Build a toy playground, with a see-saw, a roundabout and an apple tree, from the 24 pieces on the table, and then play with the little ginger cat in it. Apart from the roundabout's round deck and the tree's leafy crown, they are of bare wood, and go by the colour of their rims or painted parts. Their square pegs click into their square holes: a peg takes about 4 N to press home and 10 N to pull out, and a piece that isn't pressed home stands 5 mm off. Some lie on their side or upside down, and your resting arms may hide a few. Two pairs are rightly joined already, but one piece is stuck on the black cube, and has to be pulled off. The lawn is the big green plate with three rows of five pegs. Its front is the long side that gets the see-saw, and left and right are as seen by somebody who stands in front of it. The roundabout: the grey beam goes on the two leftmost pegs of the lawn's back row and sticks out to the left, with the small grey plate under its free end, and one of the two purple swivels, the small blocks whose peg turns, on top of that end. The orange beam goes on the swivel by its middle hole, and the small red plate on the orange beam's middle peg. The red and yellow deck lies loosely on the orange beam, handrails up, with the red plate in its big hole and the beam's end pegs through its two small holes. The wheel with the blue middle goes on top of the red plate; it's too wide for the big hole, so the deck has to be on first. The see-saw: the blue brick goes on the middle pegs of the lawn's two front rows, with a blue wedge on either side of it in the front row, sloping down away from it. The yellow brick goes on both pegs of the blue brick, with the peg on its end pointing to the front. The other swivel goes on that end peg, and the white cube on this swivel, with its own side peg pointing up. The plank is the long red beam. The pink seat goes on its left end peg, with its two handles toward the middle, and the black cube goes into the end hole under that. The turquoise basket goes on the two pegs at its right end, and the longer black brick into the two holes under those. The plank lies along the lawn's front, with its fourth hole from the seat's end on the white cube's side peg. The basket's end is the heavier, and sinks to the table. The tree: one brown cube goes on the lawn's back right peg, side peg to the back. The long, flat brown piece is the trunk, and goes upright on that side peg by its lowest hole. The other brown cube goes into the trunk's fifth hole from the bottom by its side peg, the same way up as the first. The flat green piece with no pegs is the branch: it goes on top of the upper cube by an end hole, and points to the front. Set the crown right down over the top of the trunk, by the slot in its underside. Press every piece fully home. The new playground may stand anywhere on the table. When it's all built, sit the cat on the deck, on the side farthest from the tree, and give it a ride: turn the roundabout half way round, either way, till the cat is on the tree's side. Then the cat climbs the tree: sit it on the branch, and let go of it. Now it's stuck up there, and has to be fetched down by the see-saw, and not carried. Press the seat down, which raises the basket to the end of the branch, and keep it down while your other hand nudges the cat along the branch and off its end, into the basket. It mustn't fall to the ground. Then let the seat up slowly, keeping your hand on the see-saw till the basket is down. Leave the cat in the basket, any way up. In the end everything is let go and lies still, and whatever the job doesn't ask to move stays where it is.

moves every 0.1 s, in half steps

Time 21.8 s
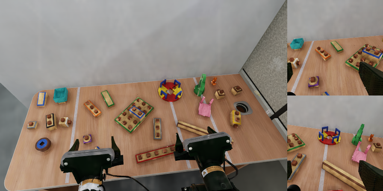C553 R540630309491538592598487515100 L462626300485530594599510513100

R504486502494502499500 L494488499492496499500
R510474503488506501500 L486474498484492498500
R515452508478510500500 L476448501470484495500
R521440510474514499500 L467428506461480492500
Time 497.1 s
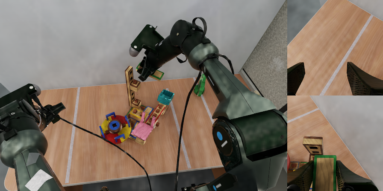C553 R496605357452582532545493589031 L420616309465585539574500567063

R466568484477500491490
R471552487483500494490
R481536490489500495490
R487526491490500497490
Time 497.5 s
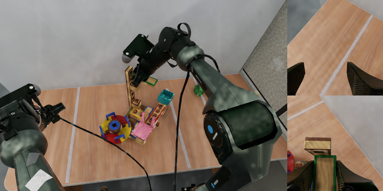C553 R492612356454585525545499589031 L420616309465585539574500567063

R493518493494500497490
R497512494
R497508494
R497508494
R497508494
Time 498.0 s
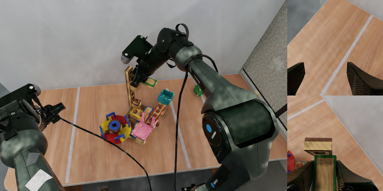C553 R491613355454586524545500589031 L420616309465585539574500567063

R498508496
R498508496
R500508496
R500506496
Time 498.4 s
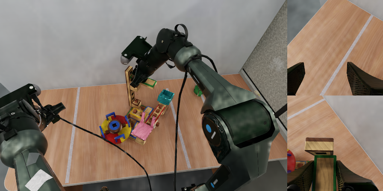C553 R491614355455586523545500589031 L420616309465585539574500567063

R500504498
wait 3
R502502500
R502504500500502500490
R502504500
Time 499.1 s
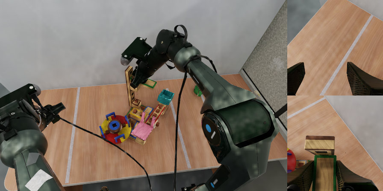C553 R491615354455586522545501589031 L420616309465585539574500567063

R500504500
hold
R498498504
R498498504
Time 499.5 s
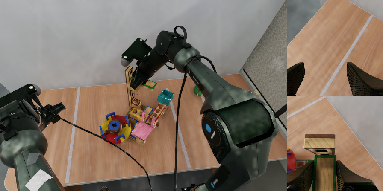C553 R491616354455587522546501589031 L420616309465585539574500567063

R498498504
R500498502
R500498502
hold
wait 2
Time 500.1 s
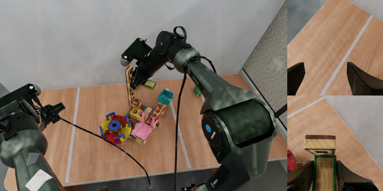C553 R491616355455586523546500589031 L420616309465585539574500567063

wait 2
R500500500
hold
R500502500
R500504500
R500506498498500498490
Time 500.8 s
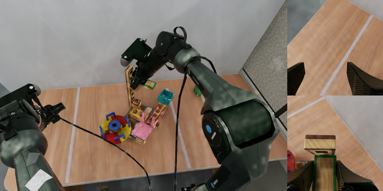C553 R491616355455586523546500589031 L420616309465585539574500567063

R502508496
R502512496496500498490
R502512496
R502510496
R502510496
R502510496
R502510496
R502510496
R502508496
R500508496
R500508496
R500508496
R500508496
R500508496
R500506496
R500506498
R500506498
R500506498
R500504498
R500504500
R500504500
R500506500
R500504500
R500504500
R500506498
R500490502
R498476504502500502490
R498474504
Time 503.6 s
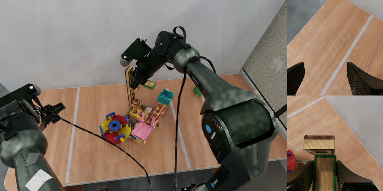C553 R491616354455587522547501588031 L420616309465585539574500567063

R499472506
R515468510
R531466513
R527468513506500503490
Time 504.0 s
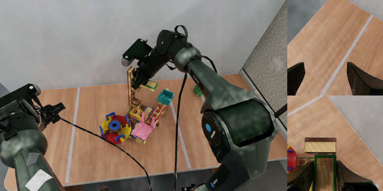C553 R493616354456588520546503589031 L420616309465585539574500567063

R516468516508500503490
R502476514510502503490
R493482513510502503490
R491482511510502503490
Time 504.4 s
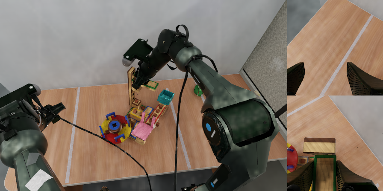C553 R493616353456588519545503589031 L420616309465585539574500567063

R489484511510504503490
R493484511508504503490
R497482510508504503490
R501482510506502503490
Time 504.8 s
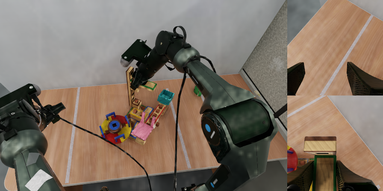C553 R492616353456587520546503589031 L420616309465585539574500567063

R501480510508502503490
R501478510508502503490
R501478510508500503490
R501478510508500503490
R501478510508500503490
R501480510508500503490
R501480508506500503490
R501482508506500503490
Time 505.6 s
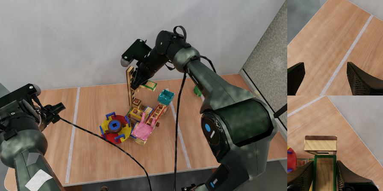C553 R492616354456587521546502589031 L420616309465585539574500567063

R499486506
R500492502
R498498500
hold
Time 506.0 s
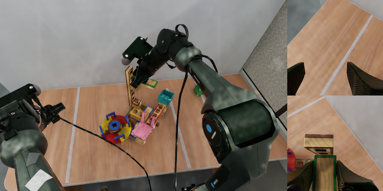C553 R492614355455587523546500589031 L420616309465585539574500567063

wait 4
R492502495500502500490
R489504493500504500490
R491506493
R493510493
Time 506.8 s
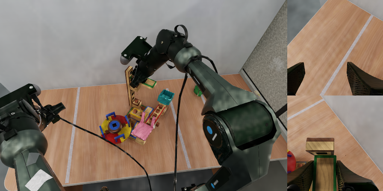C553 R491614355455586524547500588031 L420616309465585539574500567063

R497512494
R497512494
R497510494
R498508496
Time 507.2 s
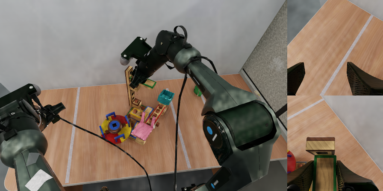C553 R491614355455586525547500588031 L420616309465585539574500567063

R498508496
R498508496
R498508496
R498506496
hold
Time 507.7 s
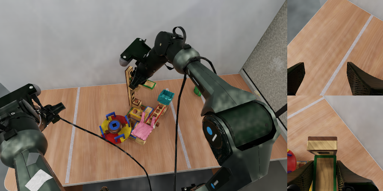C553 R491615354456586524547500588031 L420616309465585539574500567063

hold
hold
hold
hold
R498500498
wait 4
R500502500
hold
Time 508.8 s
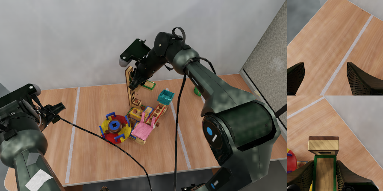C553 R491615354456587524547500588031 L420616309465585539574500567063

R500504500
R500504500
R500504500
R500506500
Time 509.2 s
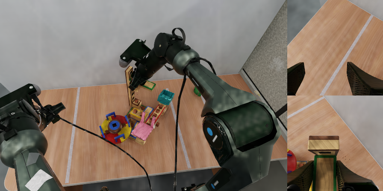C553 R491616354456586524548500588031 L420616309465585539574500567063

R500510498496500500490
R502512496494498497490
R502512496
R502512496
R500512496
R500512496
R500510496
R502510496
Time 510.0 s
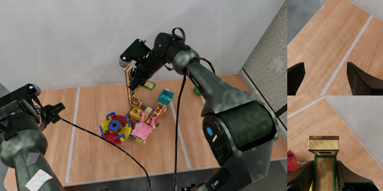C553 R491616354456587524547500588031 L420616309465585539574500567063

R502510498
R502510498
R500508498
R500508498
R500508498
R502508498
R502508498
R500506498
R500506498
R500506498
R502506498
R502506500
R500506498
R500506498
R500506498
R502506498
R500496498
R498484498
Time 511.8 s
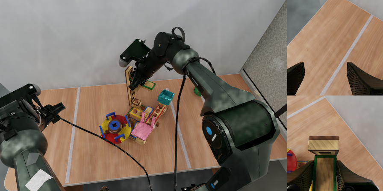C553 R490616354456587523547500588031 L420616309465585539574500567063

R499480488500500500490
R503476474
R503480470
R504482466504500500490
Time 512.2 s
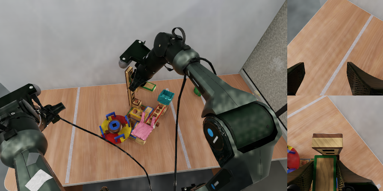C553 R491616351457587522547501588031 L420616309465585539574500567063

R503482472
R502482480506502501490
R501482488506502501490
R503482492
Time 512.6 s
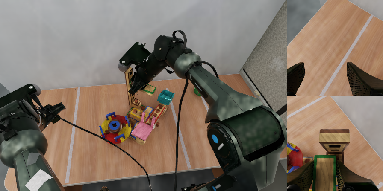C553 R491616349457587522547501588031 L420616309465585539574500567063

R503482494
R503482494
R500482496
R500484500
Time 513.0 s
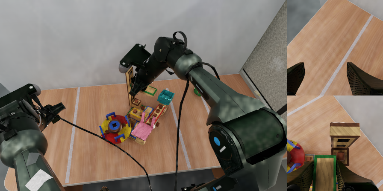C553 R492616347458588521546501589031 L420616309465585539574500567063

R498482504506500503490
R497480508508500505490
R497484508506500505490
R497488508
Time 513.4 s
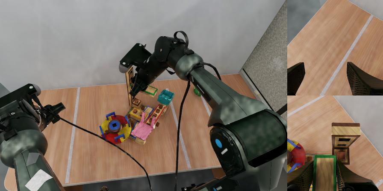C553 R492615346458588522547501589031 L420616309465585539574500567063

R495490508
R495492508
R497494506
R498496504
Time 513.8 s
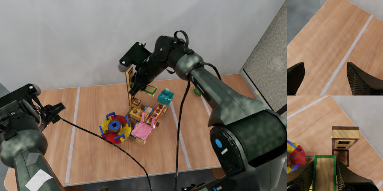C553 R491614347457587522546500589031 L420616309465585539574500567063

hold
hold
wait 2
R502488500
R502476500
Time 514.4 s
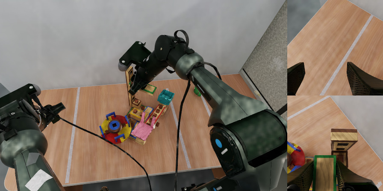C553 R491613348456587524546499589031 L420616309465585539574500567063

R512472517500502500490
R523476529
R524500535496504498490
R516528534494502497490
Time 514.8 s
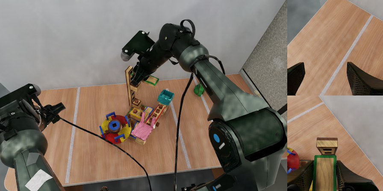C553 R493608353456585527548497588031 L420616309465585539574500567063

R502542518494500497490
R491542507
R490532501
R490530497
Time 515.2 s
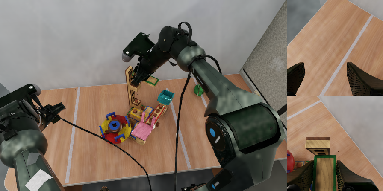C553 R493611355456585527548497587031 L420616309465585539574500567063

R494526495494500497490
R497524494492500497490
R499522494492500497490
R499522494492500497490
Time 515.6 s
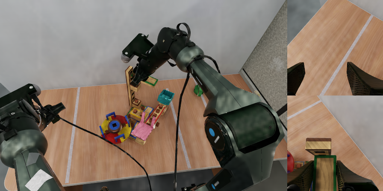C553 R492612355456585527548497588031 L420616309465585539574500567063

R499522494494500497490
R501518494
R500512496
R500506500
